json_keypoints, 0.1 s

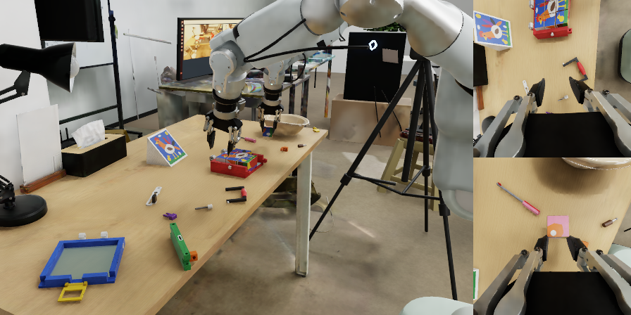R 629 -263 71, 17 -27 -95, -95 -28 -9, 38. L 591 209 141, 28 -32 -91, -96 -8 -27, 46. Camera 121 1120 484, 40 -86 -33, -91 -42 0
{"right": {"points": [608.6, -230.8, 184.4, 656.7, -254.7, 73.3, 601.7, -270.9, 67.9]}, "left": {"points": [557.4, 246.7, 250.0, 559.5, 206.1, 132.3, 623.3, 211.7, 150.3]}}

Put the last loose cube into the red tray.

{"right": {"points": [605.0, -224.5, 197.7, 648.6, -232.2, 83.7, 603.2, -243.5, 76.9]}, "left": {"points": [557.4, 246.7, 250.0, 559.2, 206.0, 132.2, 623.6, 211.7, 150.4]}}
